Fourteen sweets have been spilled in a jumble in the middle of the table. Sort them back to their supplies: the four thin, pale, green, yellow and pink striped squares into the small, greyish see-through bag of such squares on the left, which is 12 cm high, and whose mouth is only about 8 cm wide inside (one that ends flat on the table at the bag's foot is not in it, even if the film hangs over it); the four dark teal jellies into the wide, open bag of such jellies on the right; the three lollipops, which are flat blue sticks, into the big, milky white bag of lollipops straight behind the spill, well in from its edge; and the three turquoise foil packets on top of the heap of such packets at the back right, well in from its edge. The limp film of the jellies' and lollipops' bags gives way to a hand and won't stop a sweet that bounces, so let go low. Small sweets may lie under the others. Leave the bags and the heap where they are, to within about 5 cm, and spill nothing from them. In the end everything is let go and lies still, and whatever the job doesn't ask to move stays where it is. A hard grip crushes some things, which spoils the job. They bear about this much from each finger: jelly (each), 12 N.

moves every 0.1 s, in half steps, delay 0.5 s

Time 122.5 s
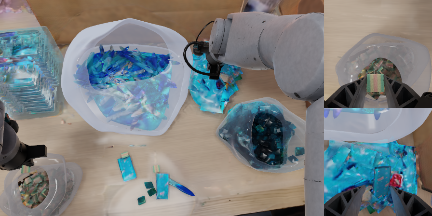C562 R540678383500589545517455588030e552567299 L413675294489599501597511520019e389561243

hold
hold
hold
L501528503
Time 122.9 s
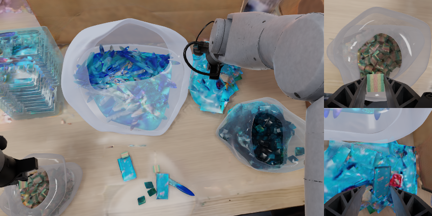C562 R540678383500589545517455588030e552567299 L414675287499600500596501526019e385562232

L500560504
L499554497
L500554496
L500564504
L498552499
L499554497
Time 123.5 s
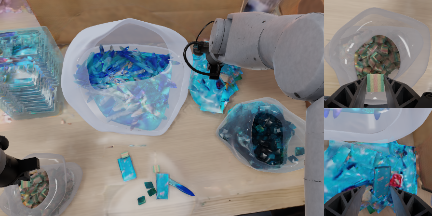C562 R540678383500589545517455588030e552567299 L415678288500600501596499527019e385563234

L499564504
L499554497
L499532497
L499520502
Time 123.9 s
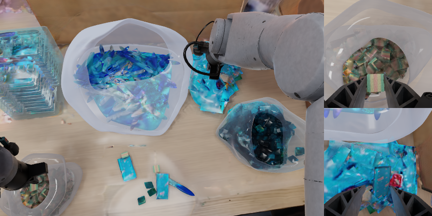C562 R540678383500589545517455588030e552567299 L415689288501600500596499527019e386568242

L497514501502502501514
L498508499502502501511
L500464500499500502507
L501424498
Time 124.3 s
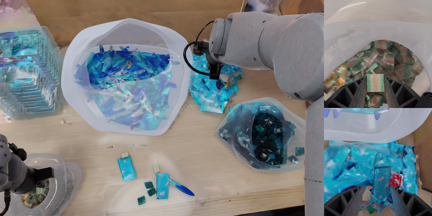C562 R540678383500589545517455588030e552567299 L415699288500600500596500527019e388572248

L501400509
L499398508
L513402511
L527404512
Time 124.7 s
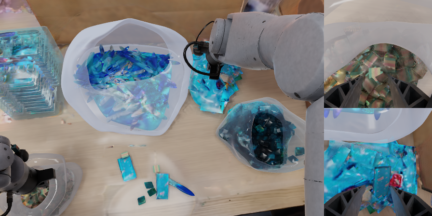C562 R540678383500589545517455588030e552567299 L415700288500600500597500526030e388572248

L544412514
L556420517
L536454513
L508484507
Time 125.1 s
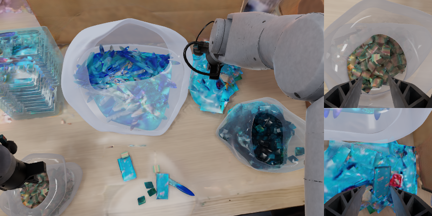C562 R540678383500589545517455588030e552567299 L416682287500600499596501526030e387565239

hold
hold
L496502505e500500504
L489506517502500507500e507498520
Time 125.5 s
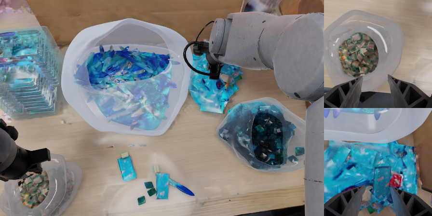C562 R540678383500589545517455588030e552567299 L424666289500600499596500527030e388557236

L487514536501502515500e519498546
L492524550501504520500e529502571
L508536563503506520500e539512590
L531548570504508519500e548528604
L565562572503512514500e560546613
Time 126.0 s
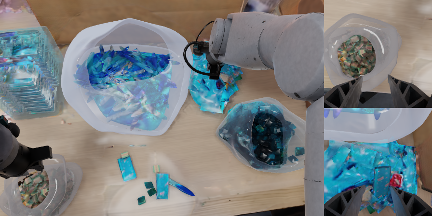C562 R540678383500589545517455588030e552567299 L425665291499600500597501526030e390556238

L604576565503512508500e570568614
L640588549502512501500e577588606
L671596524498510493500e582604593
L689596499495508485500e585614575
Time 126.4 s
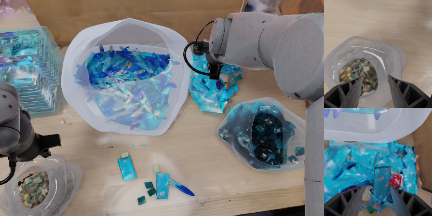C562 R540678383500589545517455588030e552567299 L424670302487599503596512524030e396558252

L693586477492504482500e582614555
L679572463492500482500e576606535
L658556455492498482500e567590521
L621538458491496484500e550568510
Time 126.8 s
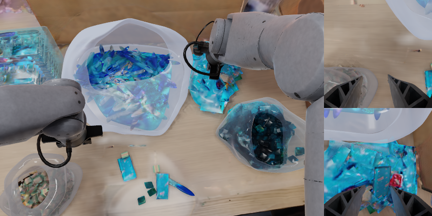C562 R540678383500589545517455588030e552567299 L446685314483598507597516518030e409571272

L575522473495496490500e531542503
L530510490e515518501
L508504497
L499500502
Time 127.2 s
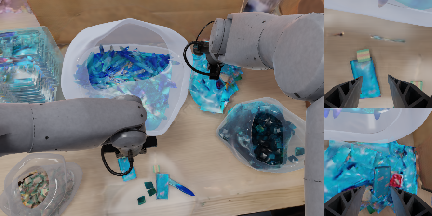C562 R540678383500589545517455588030e552567299 L481700310494600503599505516030e424591282

hold
hold
L503506499500502500500
L505510498
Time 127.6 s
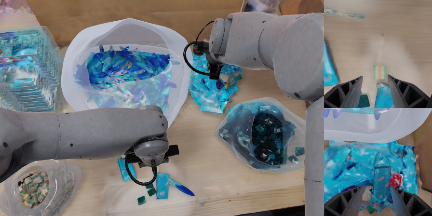C562 R540678383500589545517455588030e552567299 L494704306500600500598500518030e430599284

L507514494e499532491
L506510496e493538489
L505512493496500499500
L503512497
L503514497500502500500
L506512496e501526492
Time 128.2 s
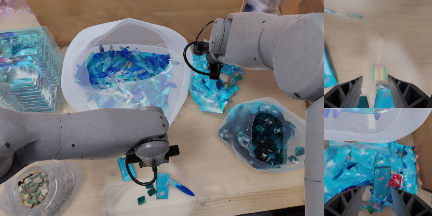C562 R540678383500589545517455588030e552567299 L495705306500600501599500517030e430600283

L503512497e497530490
L503514497
L501514498
L501512498
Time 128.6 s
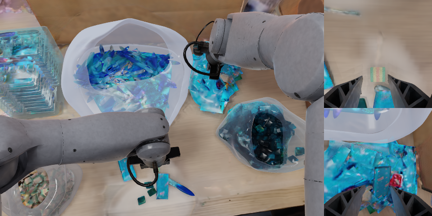C562 R540678383500589545517455588030e552567299 L495707305500600500599500516030e430605282

L501510498
L501508498
L503508499e500518494
L503508499e501518492
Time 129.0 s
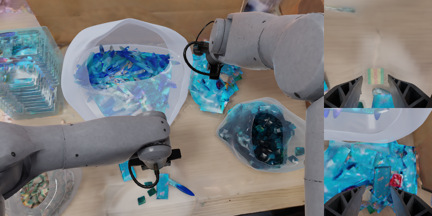C562 R540678383500589545517455588030e552567299 L496710305500600500599500516030e430609281

L501510496
L500500500
hold
L500498500
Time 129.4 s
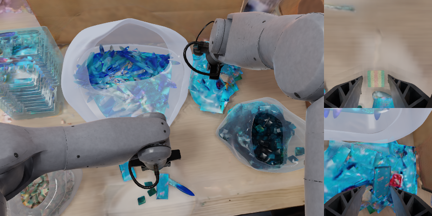C562 R540678383500589545517455588030e552567299 L496711305500600500599500516030e430610280

hold
L498500499500500500494
L498500499500500500494
L500500500500500500487
L500500500500500500487
L500500500500500500492
L500500500500500500494
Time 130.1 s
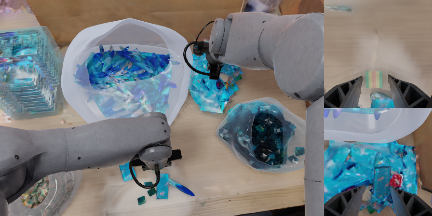C562 R540678383500589545517455588030e552567299 L496711305500600500599500516030e430612280

L500500500500500500494
L500500500500500500494
L498454499500500500504
L494408498
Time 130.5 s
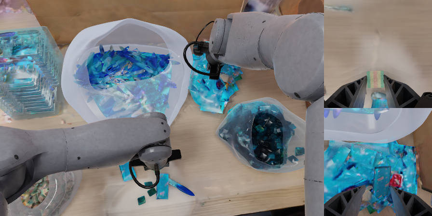C562 R540678383500589545517455588030e552567299 L496711305500600500599500516019e430611280

L475388503
L456396498
L466440500
L489478502
hold
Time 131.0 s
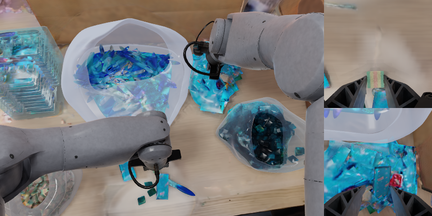C562 R540678383500589545517455588030e552567299 L496706304500600499599501516019e428609280

hold
hold
hold
L489500507504502501500e496494499
